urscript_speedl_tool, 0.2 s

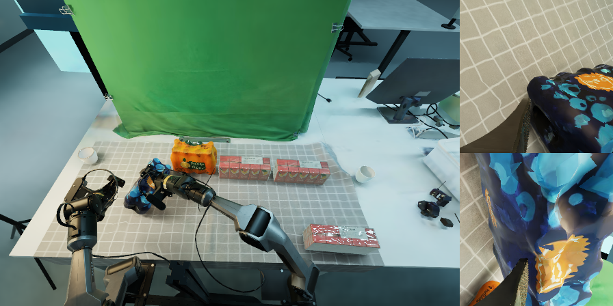R -284 708 420, -71 55 44, -55 -82 15, 99. L -407 681 338, -21 79 57, 46 -43 77, 98. Camera 890, 2 78 62, 100 -3 0

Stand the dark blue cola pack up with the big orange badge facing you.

speedl(in_tool([0.002, 0.000, 0.000, 0.01, 0.01, 0.00]), a=5) # right
rq_move(0) # right
speedl(in_tool([0.000, 0.000, 0.000, 0.00, 0.00, 0.00]), a=5) # left
rq_move(2) # left
